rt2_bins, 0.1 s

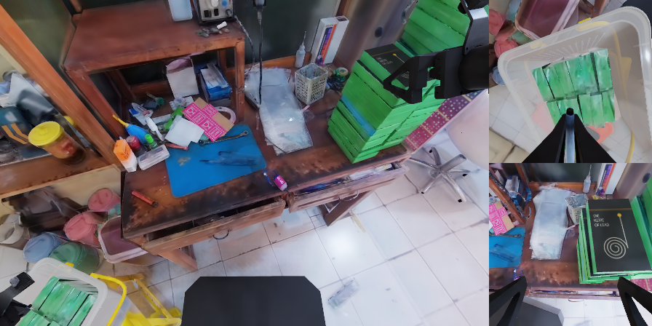R 554 -277 326, 69 22 -68, 30 -96 -1, 99. L 193 556 -34, 17 3 -98, -59 -79 -13, 8. Base. Camera 218 27 581, 53 1 -85, 0 -100 -1

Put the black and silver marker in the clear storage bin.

0 128 128 128 128 128 128 2 127 141 120 127 130 130 255 128 128 128
